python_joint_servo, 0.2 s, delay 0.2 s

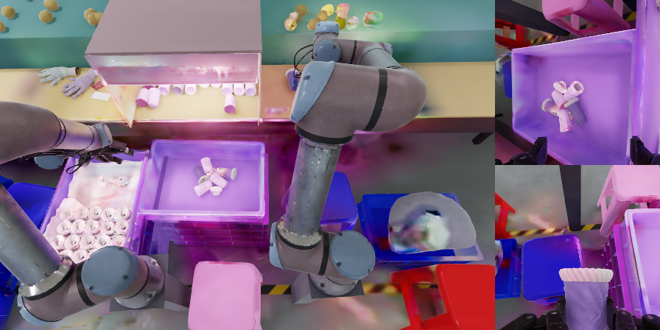R joints 75 -63 88 -95 -93 -5, 566 -331 109, -33 2 -94, 14 99 -3, 45. L joints 108 -61 116 -134 -128 24, 477 427 0, 5 -63 -77, 5 77 -63, 88. Camera -150 -45 937, 51 -1 -86, -6 -100 -2
right.servo_j([1.312, -1.101, 1.531, -1.658, -1.630, -0.086])
right.gripper.move(0.045)
left.servo_j([1.883, -1.057, 2.016, -2.333, -2.231, 0.427])
left.gripper.move(0.088)

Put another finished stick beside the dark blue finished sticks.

right.servo_j([1.278, -0.811, 1.070, -1.445, -1.661, -0.199])
right.gripper.move(0.004)
